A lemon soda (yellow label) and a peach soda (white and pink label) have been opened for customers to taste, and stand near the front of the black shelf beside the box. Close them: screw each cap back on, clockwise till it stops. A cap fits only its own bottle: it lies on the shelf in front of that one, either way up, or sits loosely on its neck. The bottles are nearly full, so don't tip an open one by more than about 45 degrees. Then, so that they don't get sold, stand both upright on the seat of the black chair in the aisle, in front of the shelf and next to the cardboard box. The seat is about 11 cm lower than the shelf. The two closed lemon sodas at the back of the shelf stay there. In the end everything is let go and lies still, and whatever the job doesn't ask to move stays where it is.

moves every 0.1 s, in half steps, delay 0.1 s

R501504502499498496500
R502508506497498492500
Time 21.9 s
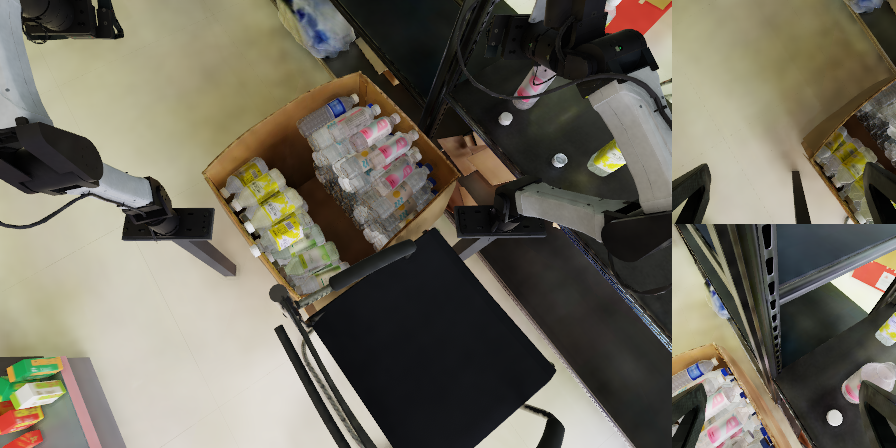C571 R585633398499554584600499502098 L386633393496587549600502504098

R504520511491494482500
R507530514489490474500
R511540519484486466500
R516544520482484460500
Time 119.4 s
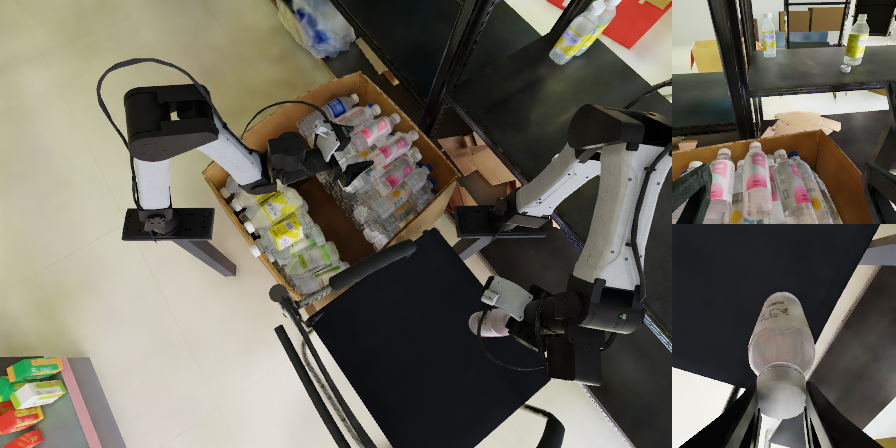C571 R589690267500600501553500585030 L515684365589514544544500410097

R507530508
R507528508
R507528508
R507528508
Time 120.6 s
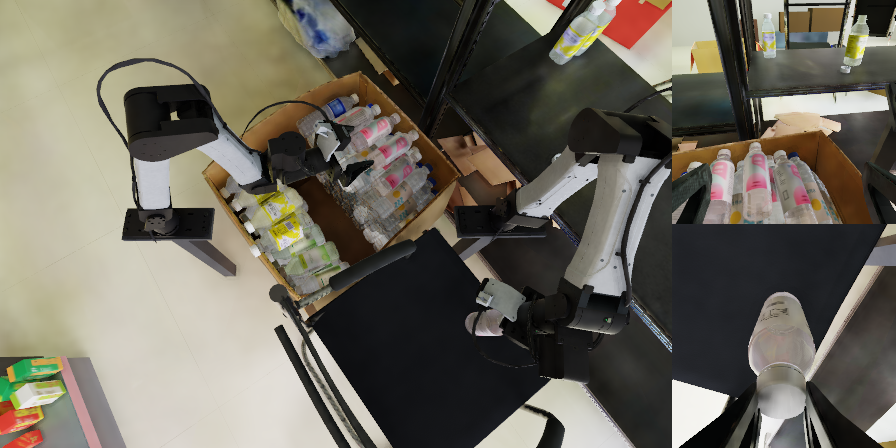C571 R589695267500600501553499585030 L515683365589514544544500410097

R506506506
R506506506
R504506505
R504506505
R504506505
R504506505
R504506505
R504506505
R504504505
R504502505504500499525
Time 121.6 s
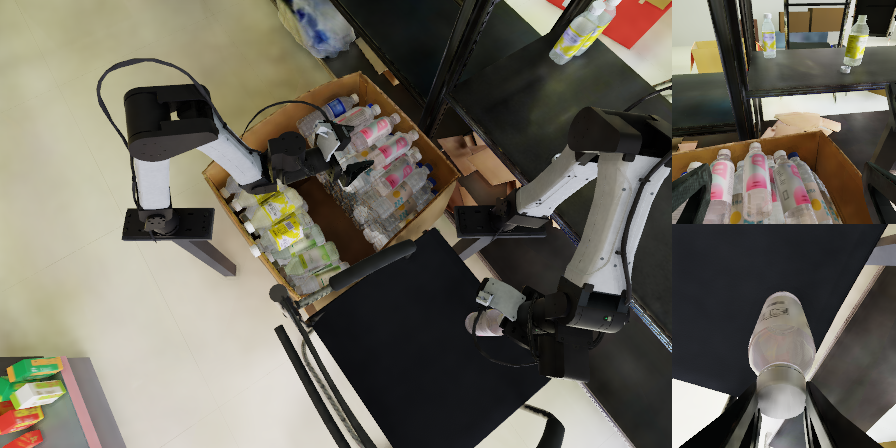C571 R589695267500600501553500585030 L515683365589514544544500410097

R504500505504500499526
R503498501502500499517
R498494494
R496494495
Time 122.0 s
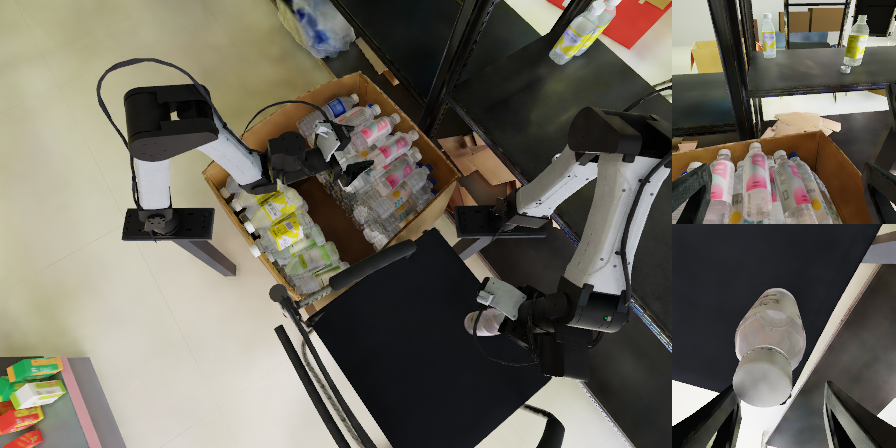C571 R591696268501600502553498585054 L515683365589514544544500410097

R496494495
R496494495
R496494495
R496494495
R495494493
R495494491
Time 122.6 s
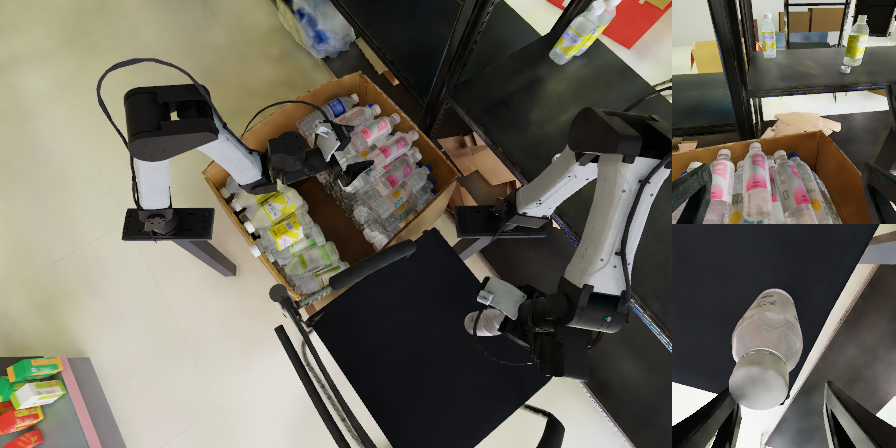C571 R591696269502600502553497585054 L515683365589514544544500410097

R495494491
R496496495
R497498497
hold
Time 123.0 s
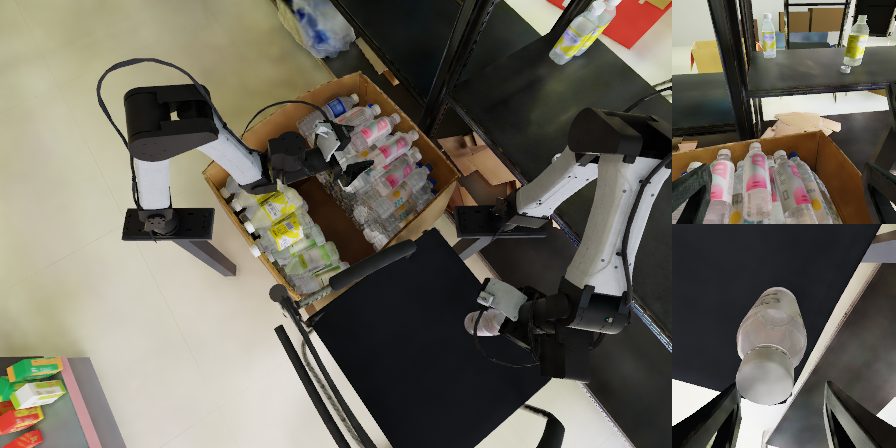C571 R590696268501600501553498585054 L515683365589514544544500410097

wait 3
R495496498500500500513
R494492494500500500513
R494482496500500500507
R497476497
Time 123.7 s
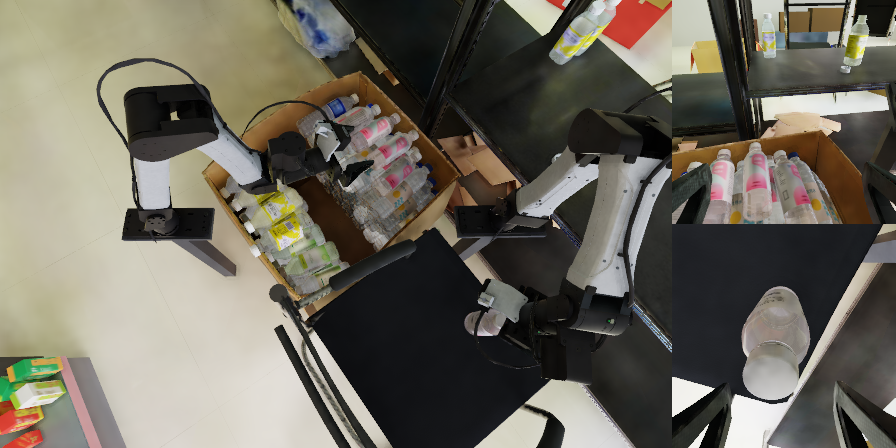C571 R590694267501600502553498585067 L515683365589514544544500410097

R497456499
R497438499
R486422503
R476414511492502501500
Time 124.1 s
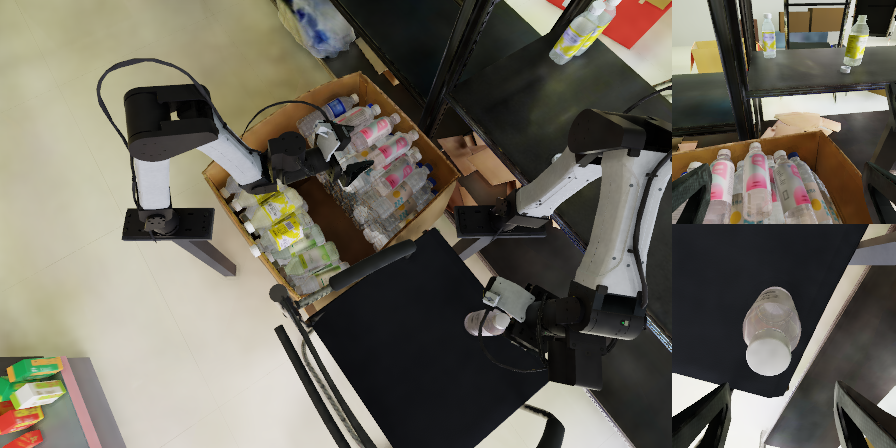C571 R590688268502600505553495585067 L515683365589514544544500410097

R457426528490504501500
R444442539490506501500
R452464538492502501500
R451478541494500502500
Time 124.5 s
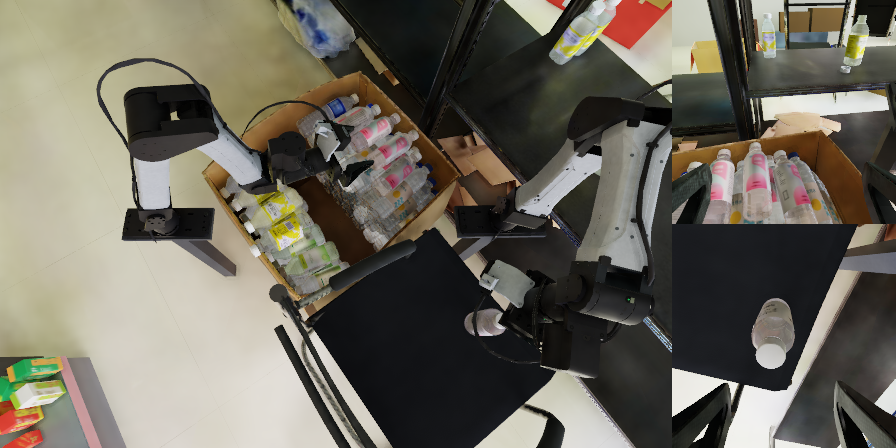C571 R584677272502600504558496581067 L515683365589514544544500410097

R445484547494502502500
R436490559496504501500
R459494546
R463502551500498500500
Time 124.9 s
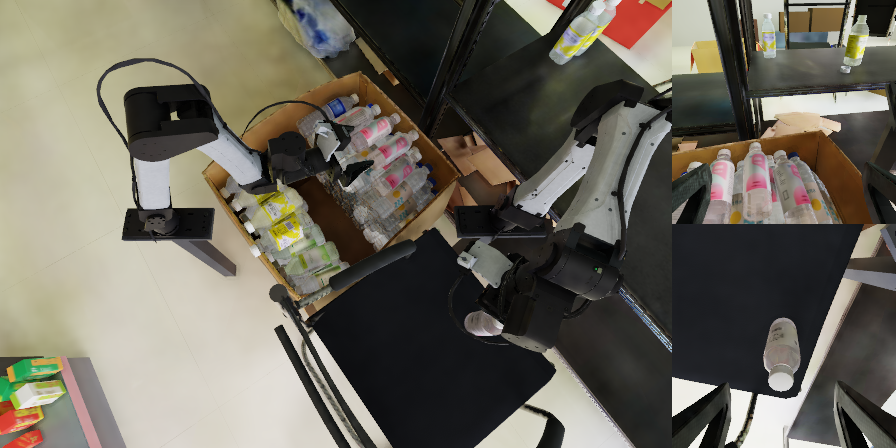C571 R573674279501600501564499577067 L515683365589514544544500410097

R458506560501500497500
R447506572501504497500
R468506554
R475506556499496498500
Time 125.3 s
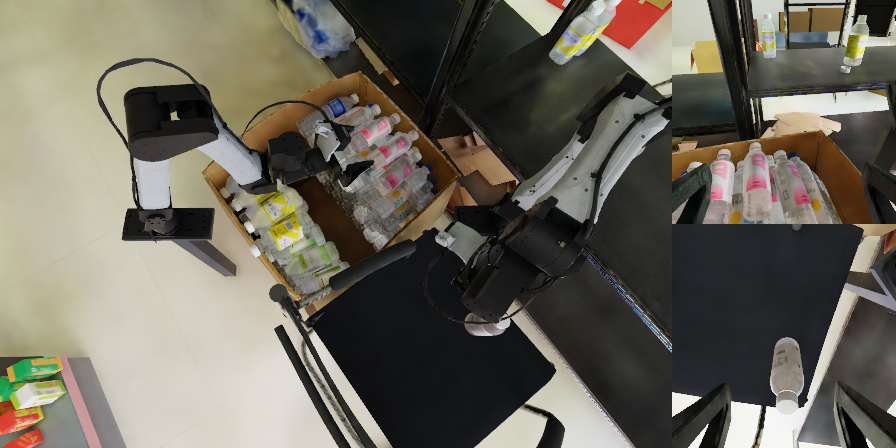C571 R564674287501600501568499573067 L515683365589514544544500410097

R473508567499500498500
R464508579501504497500
R480506556
R485508558501496497500
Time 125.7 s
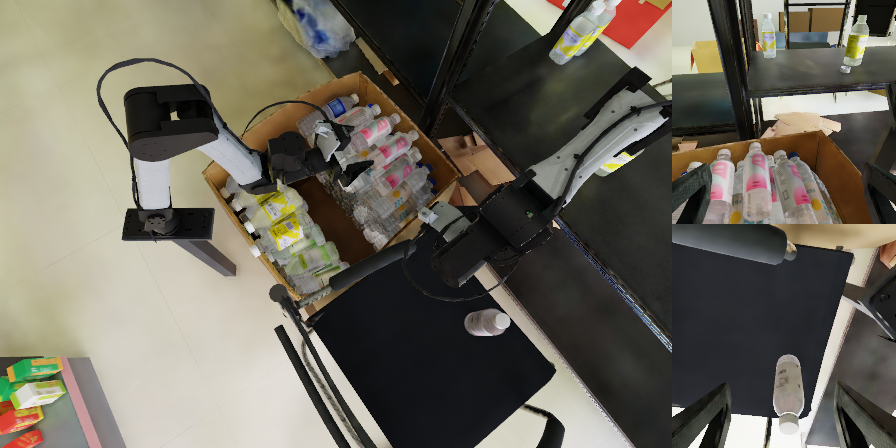C571 R558674296501600501572499569067 L515683365589514544544500410097

R484508569499500498500
R480508586499504498500
R492506560
R498506560499498498500
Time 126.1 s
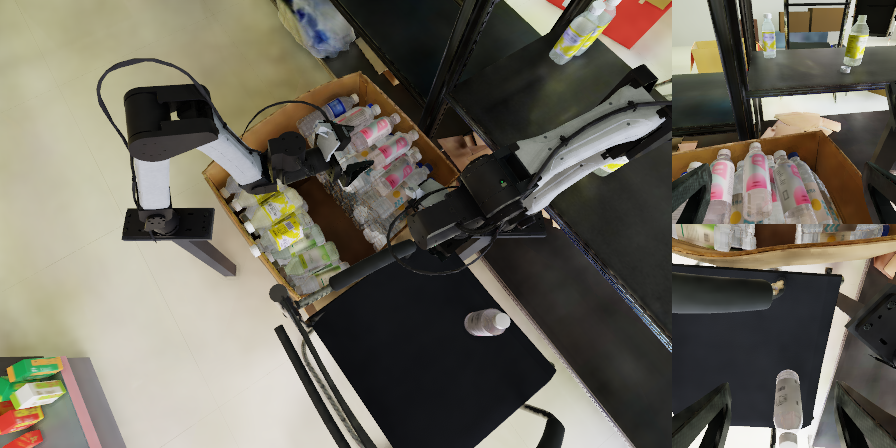C571 R552674306501600501576499564067 L515683365589514544544500410097

R499508570499500498500
R499508585499504498500
R504508560
R511508560499496498500
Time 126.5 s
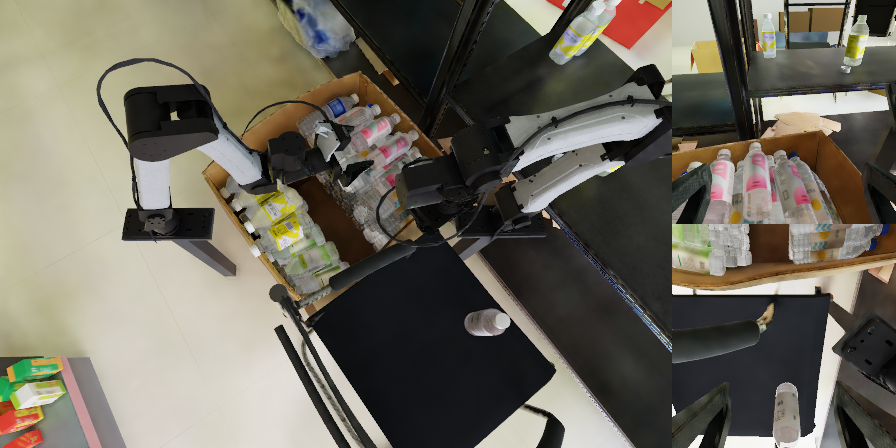C571 R549674319501600501580499559067 L515683365589514544544500410097

R514508569499500498500
R513506585499504498500
R514506557
R520506557497498499500
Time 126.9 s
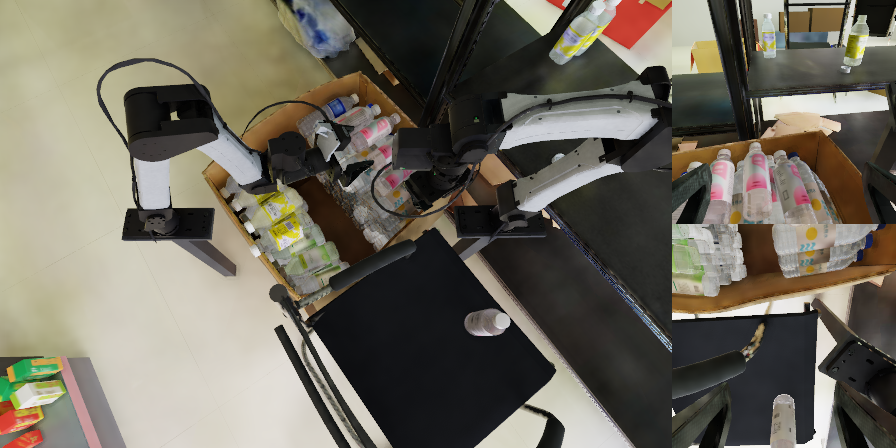C571 R549674331501600501584499554067 L515683365589514544544500410097

R523506564497500499500
R528506579497504499500
R524506551
R528506549497496499500
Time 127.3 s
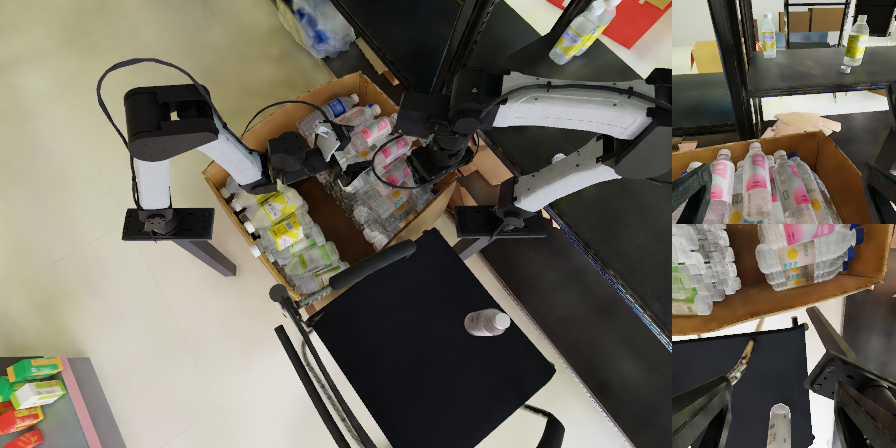C571 R550674341501600501587499549067 L515683365589514544544500410097

R535506556497500499500
R542506570497504499500
R533506546
R536506542497496499500
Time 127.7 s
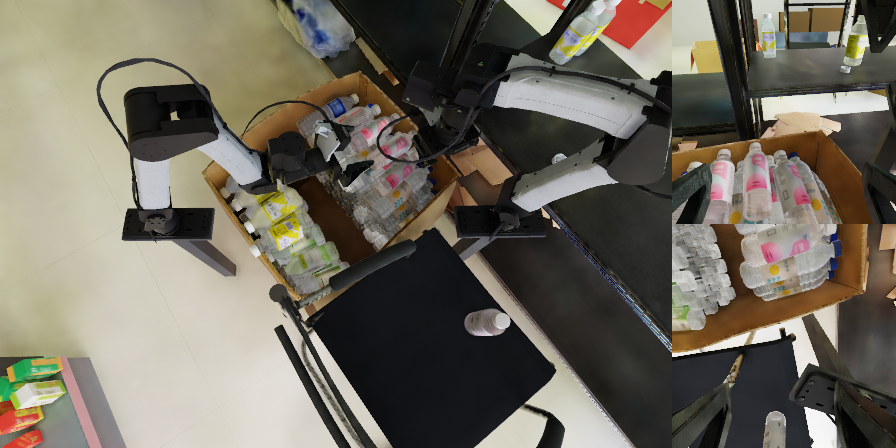C571 R555674352502600500590498544067 L515683365589514544544500410097

R545508550497500499500
R556508561497504499500
R541506538
R544508535496496499500
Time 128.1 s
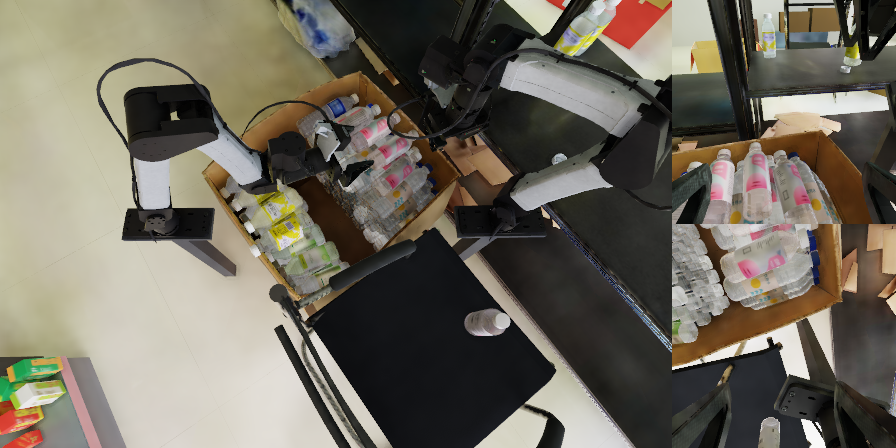C571 R561674361502600500592498538067 L515683365589514544544500410097

R554508538496500499500
R566508549496504499500
R544506529
R549506525496498501500
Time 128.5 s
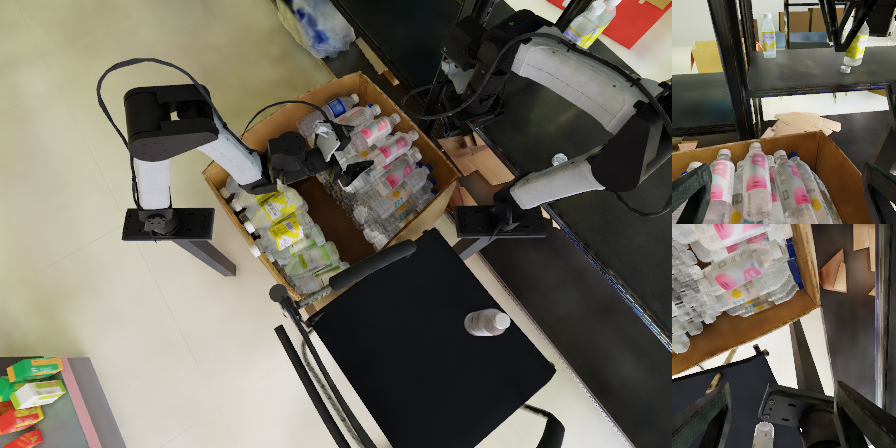C571 R571674370503600500595498532067 L515683365589514544544500410097

R559504528497500503500
R573504533499504503500
R548504521
R552504514497496503500
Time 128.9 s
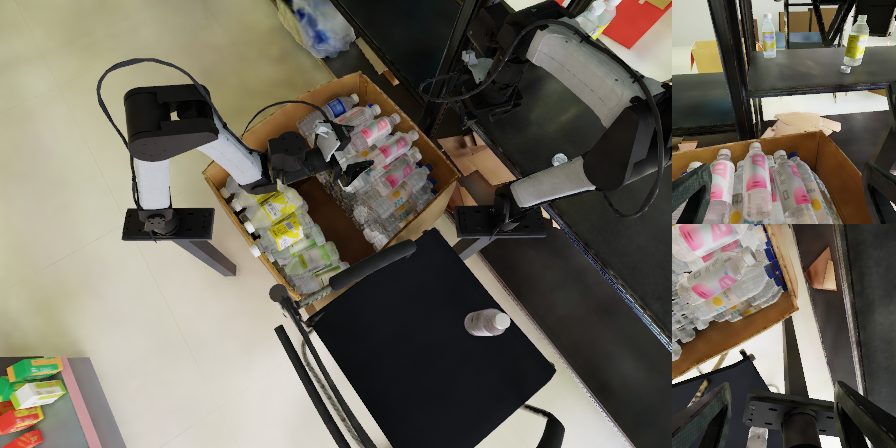C571 R580674375503600499596498527067 L515683365589514544544500410097

R562504514497500503500
R578504517497504503500
R550504510
R551506505499496503500
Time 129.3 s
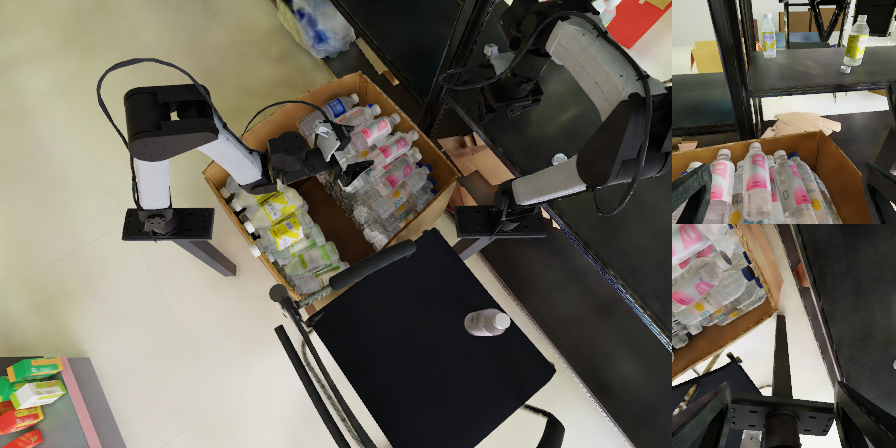C571 R592675378502600498598498520067 L515683365589514544544500410097

R563504505499500503500
R580506503499504503500
R554506502
R553512500501496504500
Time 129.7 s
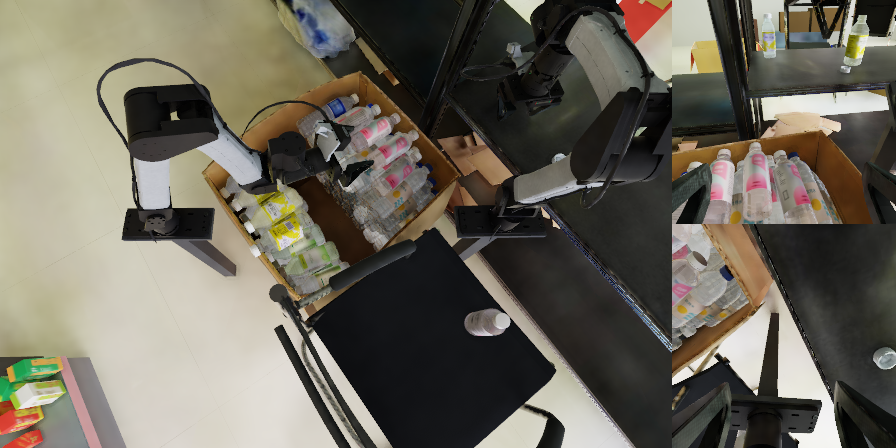C571 R602675379502600497599498515067 L515683365589514544544500410097

R561518499501500504500
R575526497501504504500
R573538489498502505500
R569548480498500505500
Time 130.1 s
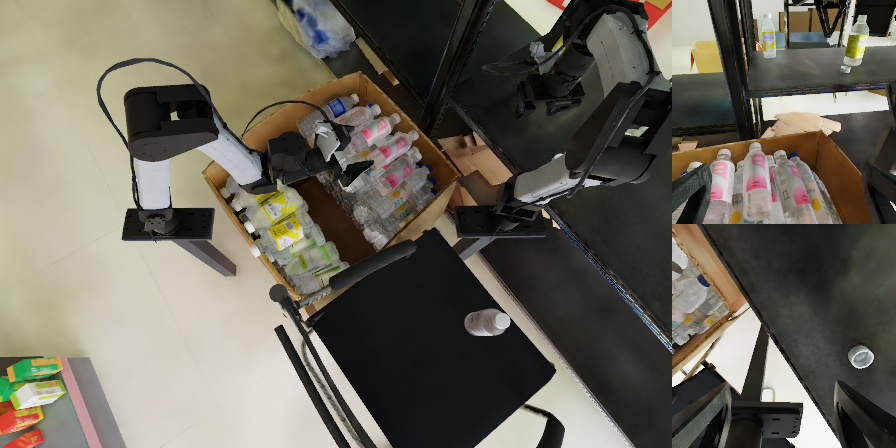C571 R614676380502600499600498509067 L515683365589514544544500410097

R568554476496498506500
R541542479496496506500
R537542474496496506500
R544546469498498505500
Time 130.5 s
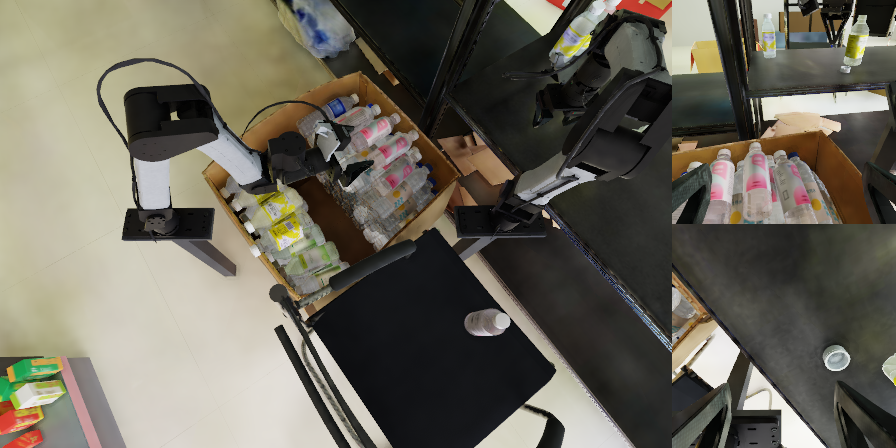C571 R626682378502600499600498505067 L515683365589514544544500410097

R553552464498502505500
R535544468496498506500
R525538470496496508500
R522534473498496507500
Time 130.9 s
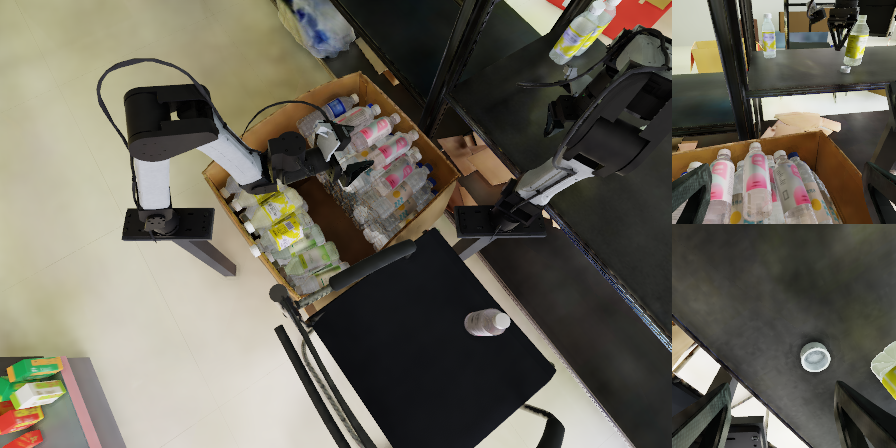C571 R634687375502600498600498500067 L515683365589514544544500410097

R520534474500498506500
R513532476500498506500
R509528478498498507500
R503526480498496507500
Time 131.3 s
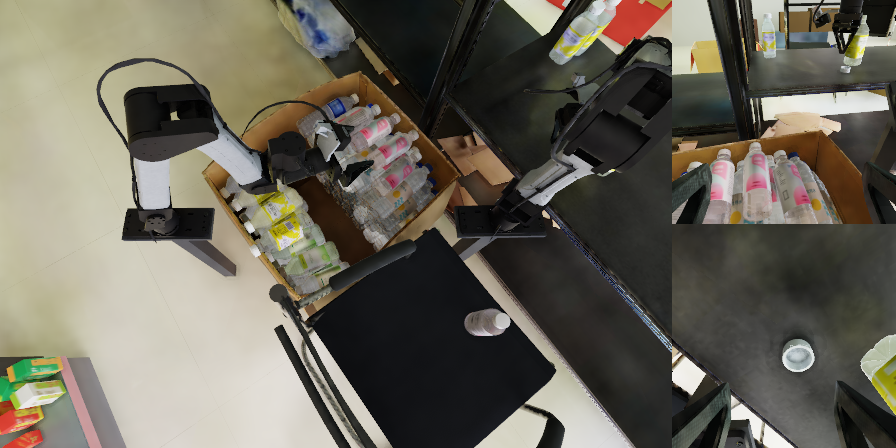C571 R639690372502600498600498499067 L515683365589514544544500410097

R502524482500496506500
R500524483500498506500
R500524483500498506500
R500524481498498507500
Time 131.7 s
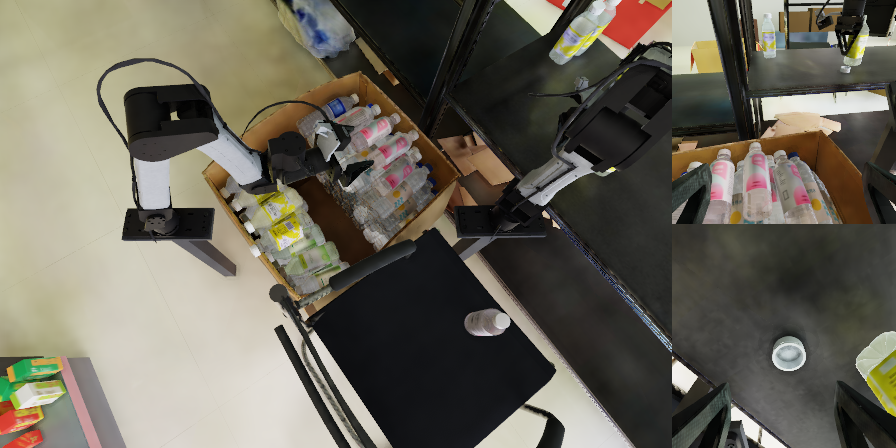C571 R641692370502600498600498498067 L515683365589514544544500410097

R498522484500498506500
R493520487500498506500
R490518489500498506500
R488516491500498506500
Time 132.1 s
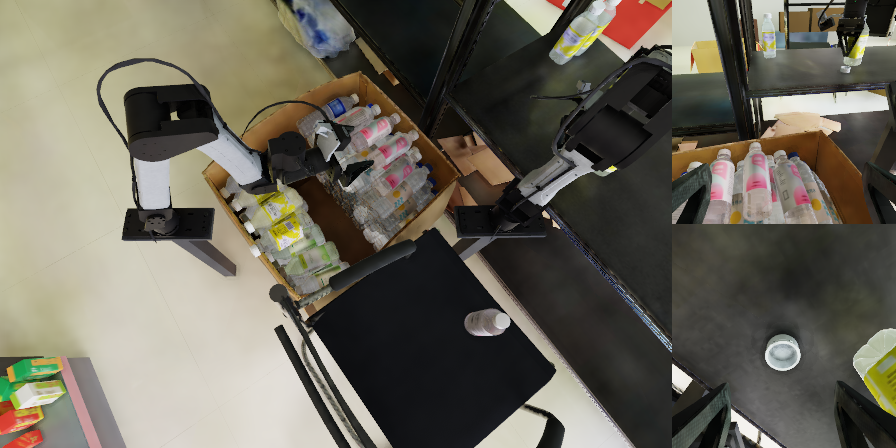C571 R642693369502600498600498498067 L515683365589514544544500410097

R490516491500498506500
R490516491500498506500
R491512493
R493506498
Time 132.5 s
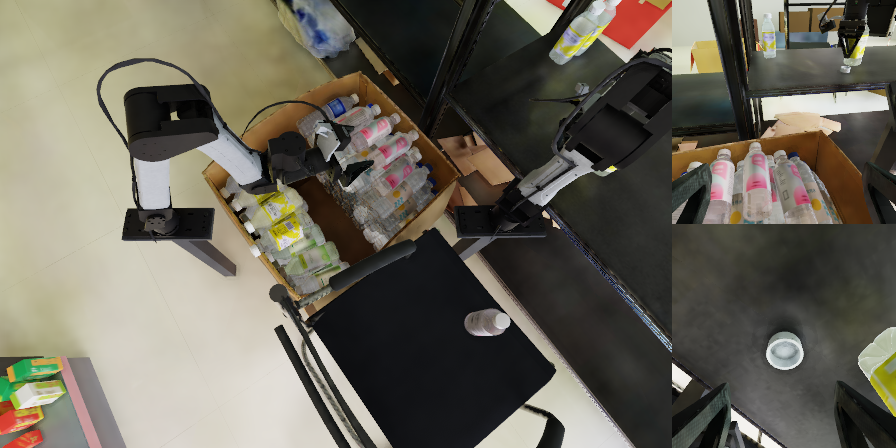C571 R642694368501600497600499498067 L515683365589514544544500410097

R496502501
R497500503
hold
hold
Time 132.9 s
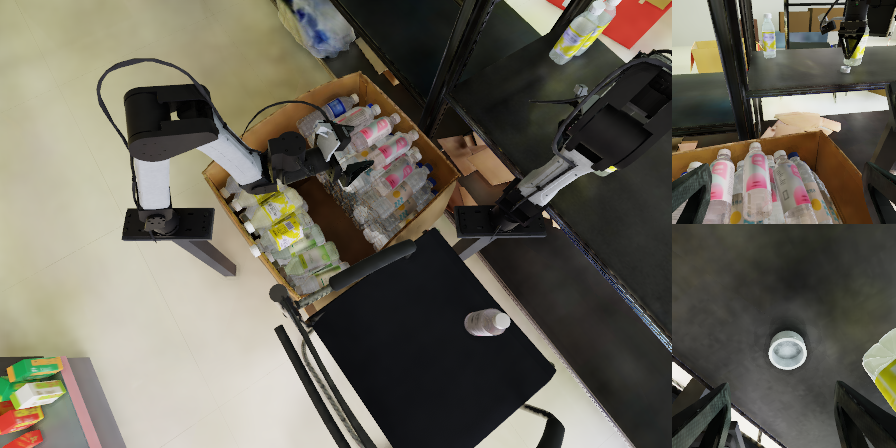C571 R642694368500600497600500499067 L515683365589514544544500410097

hold
hold
hold
R502508499
R504516501
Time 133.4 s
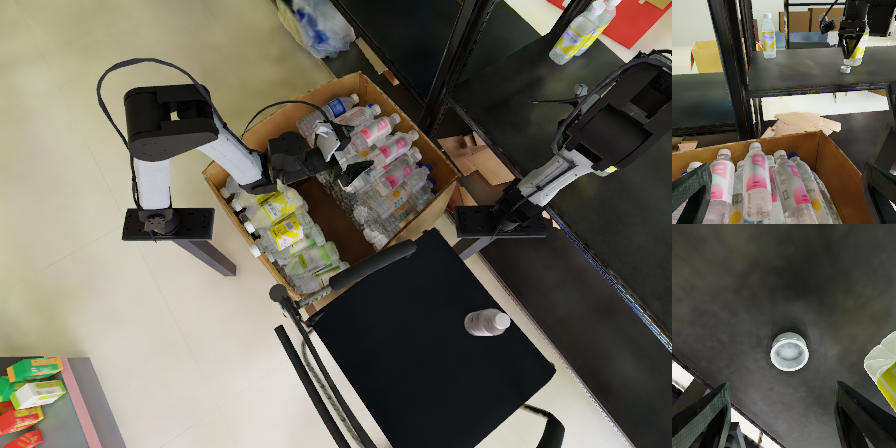C571 R641694368500600498600500499067 L515683365589514544544500410097

R507528502
R509534501
R504526499
R501524497
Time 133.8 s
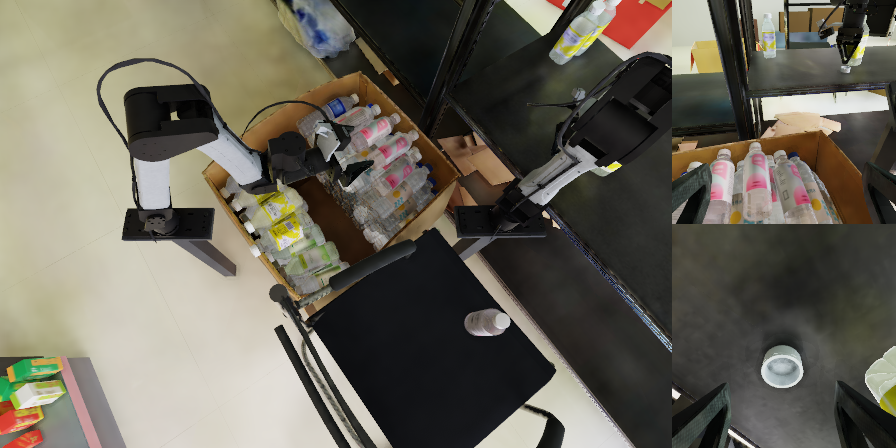C571 R643700369499600498600501499067 L515683365589514544544500410097

R500522500
R499522498
R499520496
R499514498
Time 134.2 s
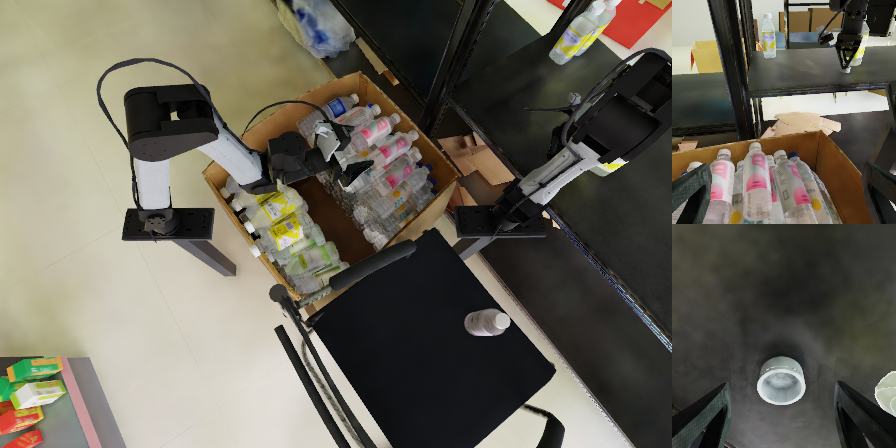C571 R643703369500600498600500499067 L515683365589514544544500410097

R499514498
R499514498
R499516498
R499512498
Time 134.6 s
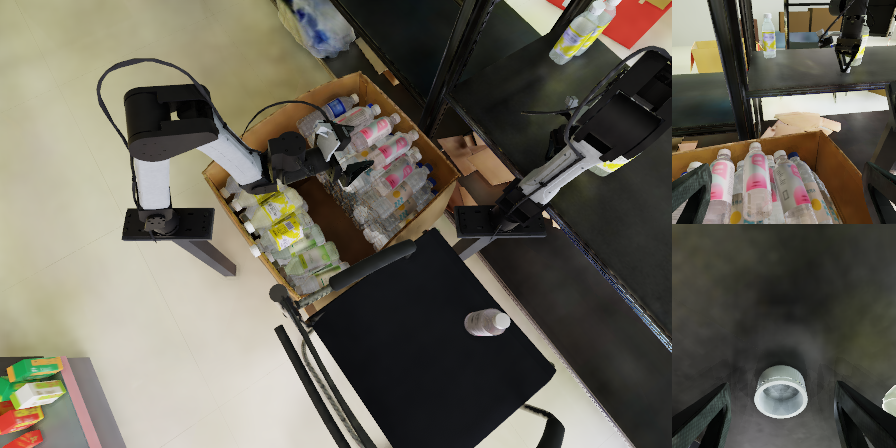C571 R643706369500600498600500499067 L515683365589514544544500410097

R499506498
hold
hold
R502500499500500500495
R500500500500500500495
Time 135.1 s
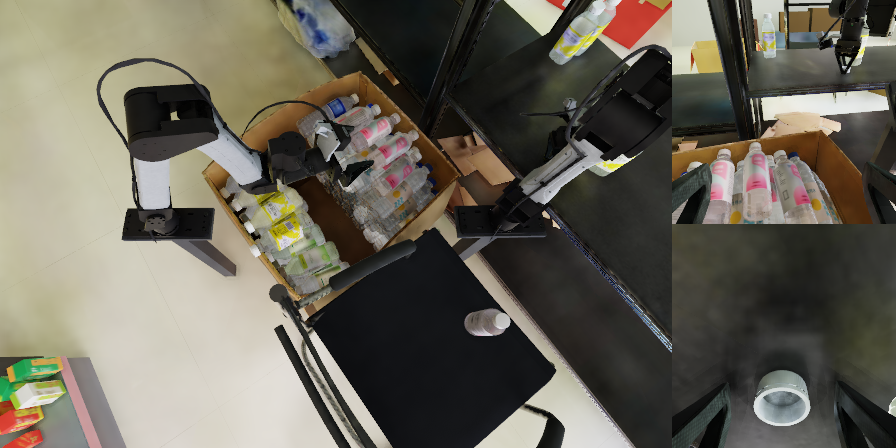C571 R643707369499600498600501499066 L515683365589514544544500410097

R500500500500500500492
R500500500500500500492
R500500500500500500492
R500500500500500500492
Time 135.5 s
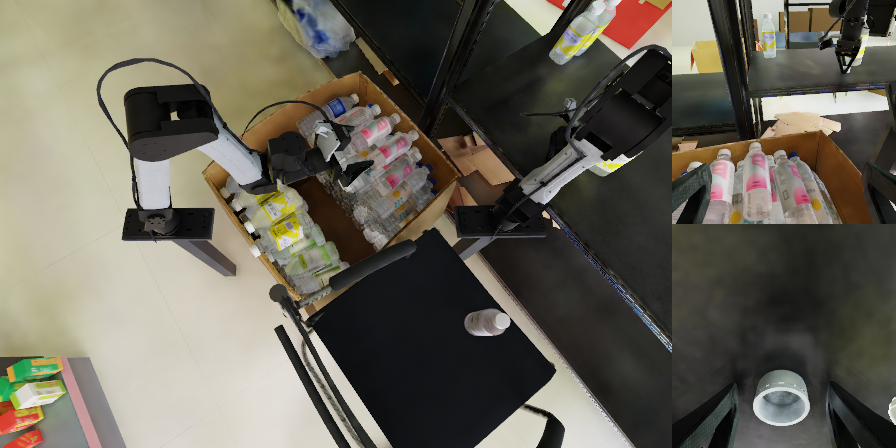C571 R643707368499600498600501499056 L515683365589514544544500410097

R500500500500500500492
R500500500500500500492
R500500500500500500492
R500500500500500500492
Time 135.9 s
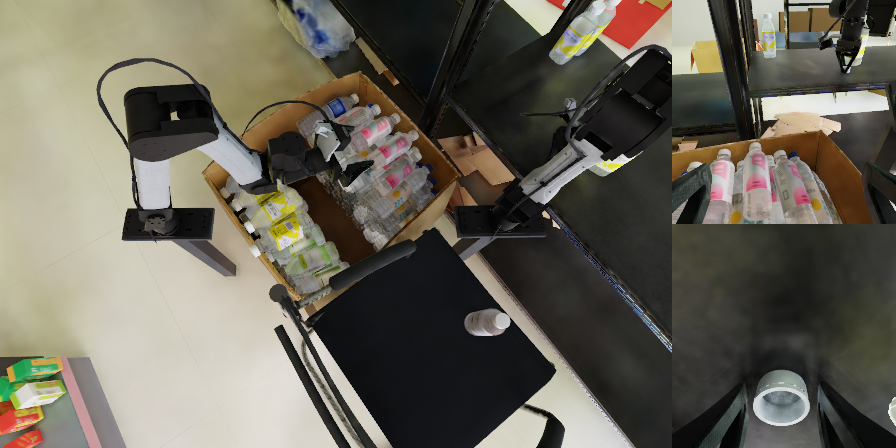C571 R643707368499600498600501499043 L515684365589514544544500410097

R500500500500500500492
R500500500500500500492
R500500500500500500492
R500500500500500500492
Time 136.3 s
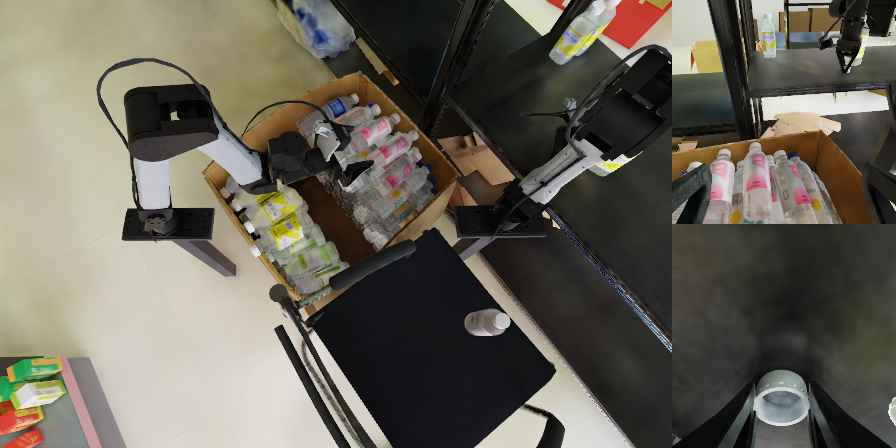C571 R643707369499600498600501499033 L515683365589514544544500410097

R500500500500500500492
R500500500500500500495
R500500500500500500495
R500500500500500500506
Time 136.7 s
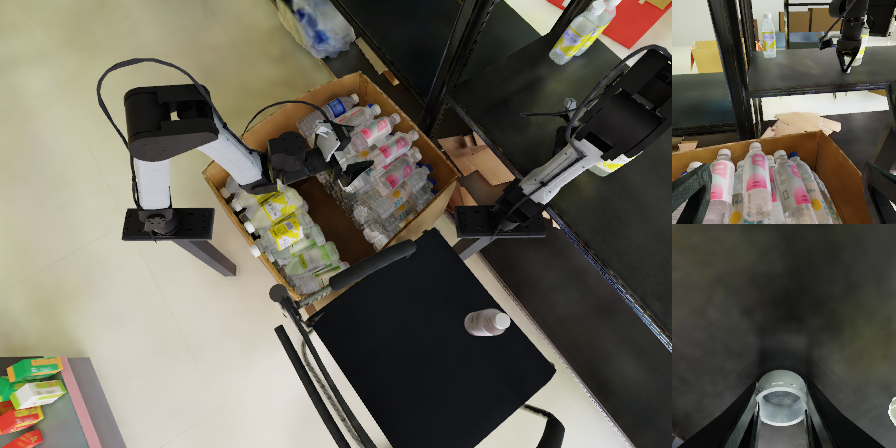C571 R643707369499600498600501499031 L515684365589514544544500410097

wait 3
R497490503 L500498500504500501500
R495480504 L500496500507500502500
R478464514499506498500 L500494500517502507495
R463448526501510497500 L501490502525502510495
R451438541506518492500 L501486502532504512491
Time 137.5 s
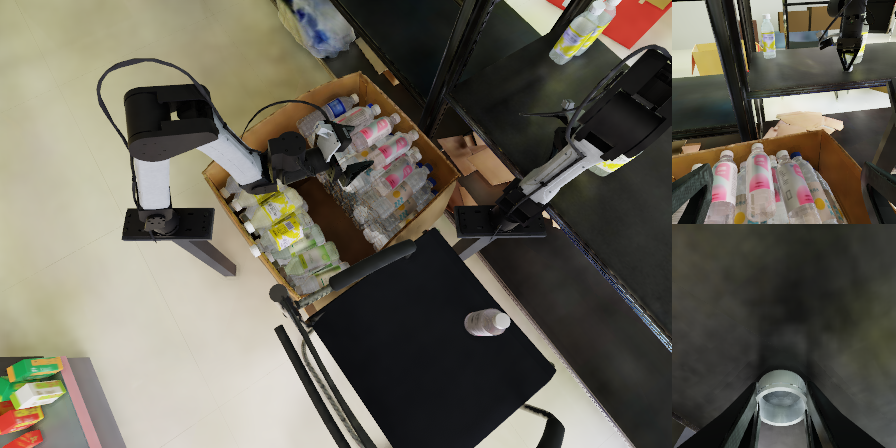C571 R639706367496600494600504498031 L515683365589514544543505410094

R445438549511524488500 L503480501534504511493
R443444548509528490500 L503478501536504511500
R436450540508532493500 L503474501536504511493
R431454533508534493500 L503470501536504511494
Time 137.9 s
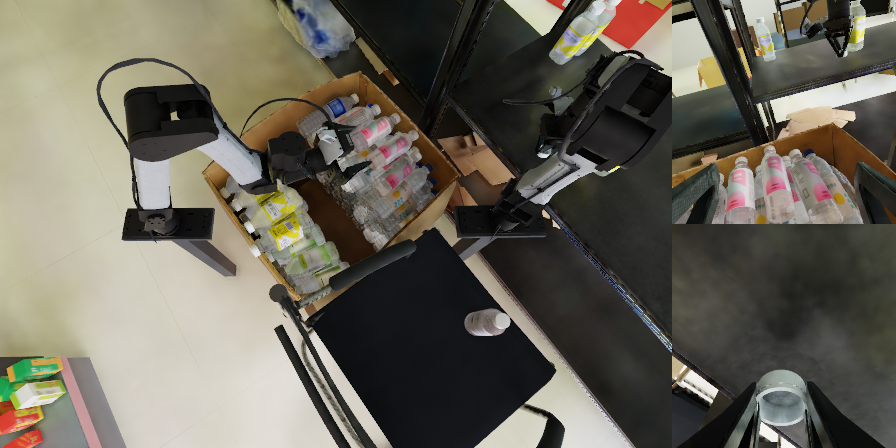C571 R629700372498600494600502493031 L515683365589514543540521411085

R427454532510534492500 L504466501535504509500
R450462526511530494500 L504464501527502503500
R446466515509532495500 L505460502529502503493
R437464508507532495500 L505456502530502502493
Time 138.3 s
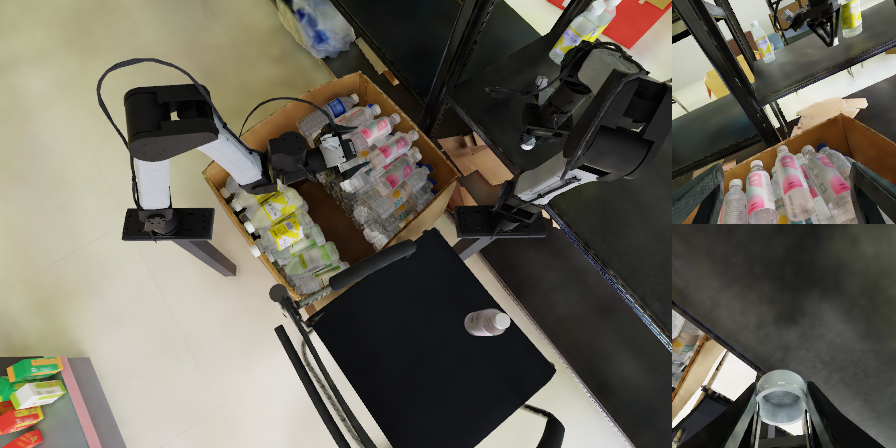C571 R618696375499600495598500482031 L515684365589515543536537414079

R420462503507532495500 L506452504534502505500
R446470502508530497500 L503454503526502501500
R446470502508534497500 L503452503528502501494
R436466499506536498500 L505452502530502502494
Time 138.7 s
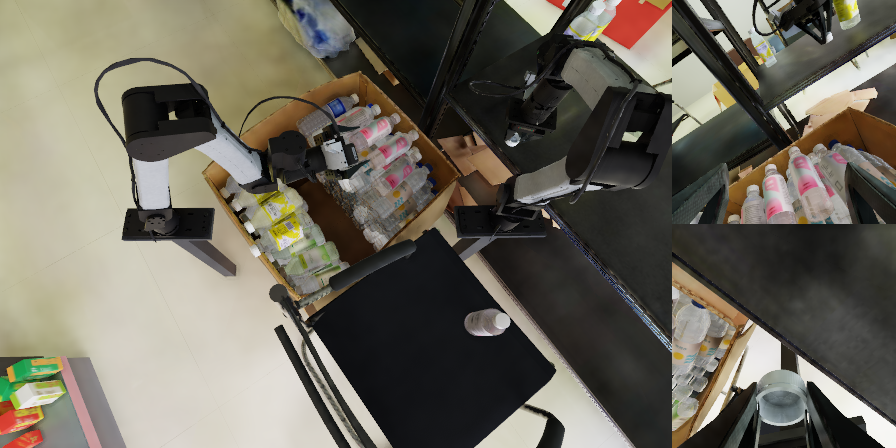C571 R607692375500600496596499472031 L516682365589514543532550419073

R423460500506536498500 L505452502533502503500
R424450512508542497500 L505448502537504504493
R424442525510546499500 L503450503538502506493
R426442531512548498500 L505452502538502506500
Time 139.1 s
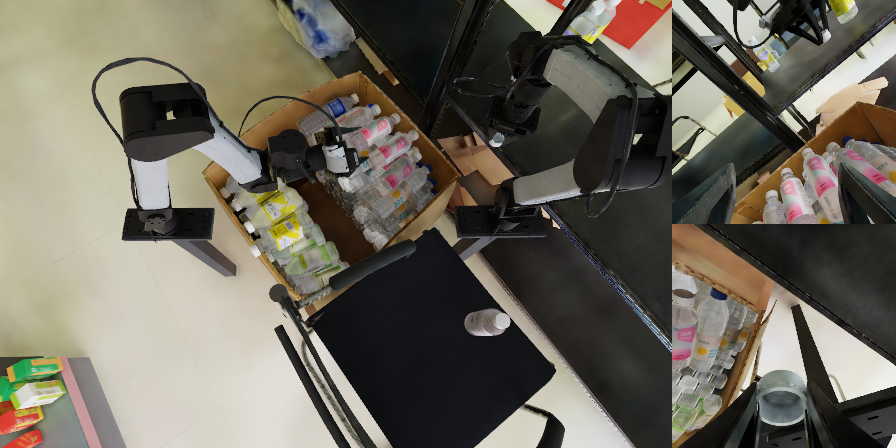C571 R594688374501600495591498459031 L516680365589512543526565428063

R426446531508548499500 L505450502536502504493
R427446532506548498500 L503450503536502504493
R424444536506548498500 L503450501536502506500
R446458528506540500500 L503454501529502503500
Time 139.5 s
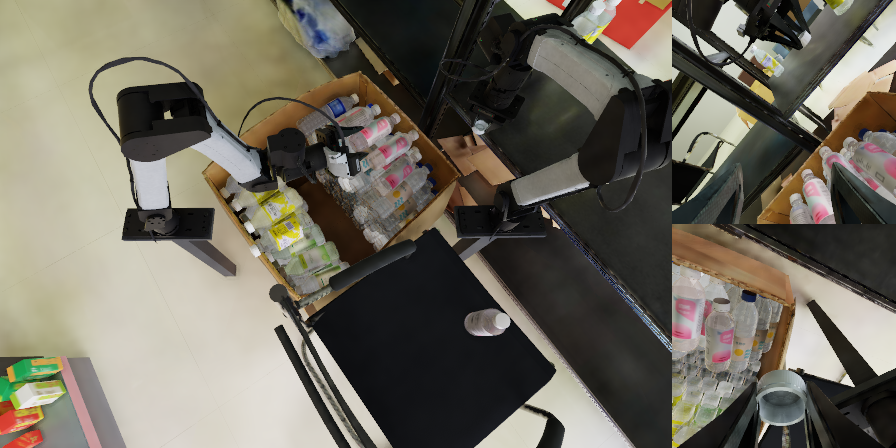C571 R581681378501600496583497444031 L516678365589511543520577440057

R444460522506538500500 L503454501528502501494
R436458516504538499500 L503454503529502503494
R418450521506540500500 L503452501533502503500
R440462515506534500500 L504452501525502500500
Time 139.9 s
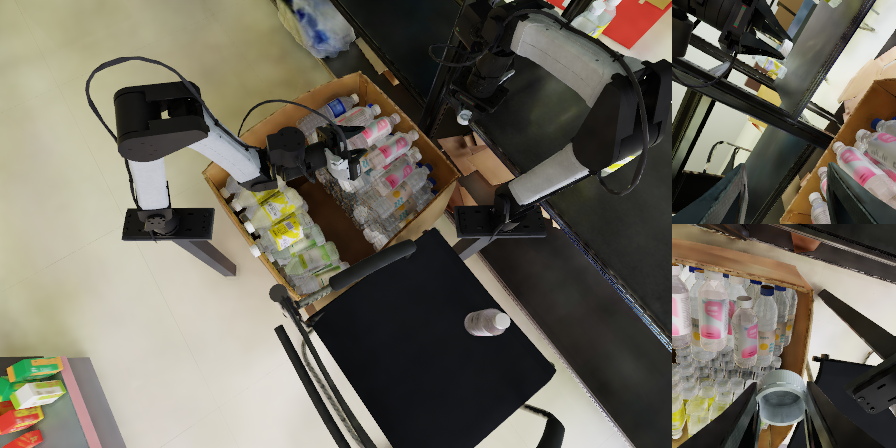C571 R573677380501600496574497433031 L516677365589510543515585449052

R439464509506534500500 L503454501528502501493
R432462501504536499500 L503452501530502500493
R416456502506538498500 L503450501533502503500
R439466502506532500500 L503450501525500500500
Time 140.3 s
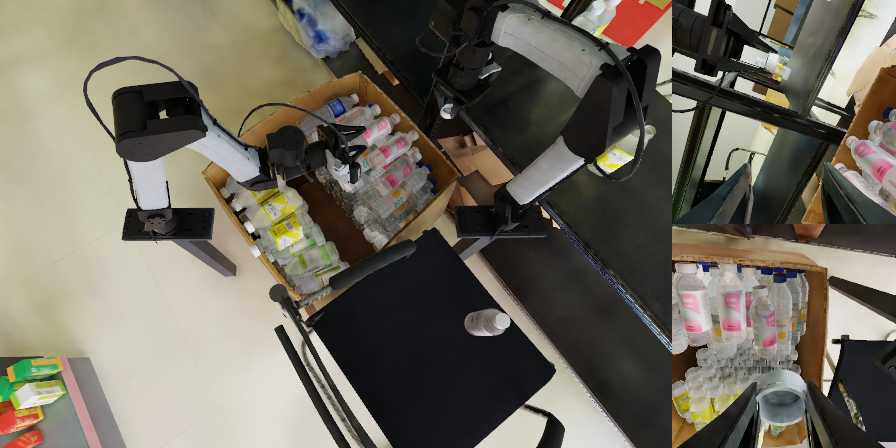C571 R560672380501600495563496423031 L516676365590509543509592462045

R438468499506534500500 L503446503530500500493
R433466492504534501500 L503448503536500504493
R439468494506528500500 L503454501533502503500
R452474496504526501500 L508450504536502504494
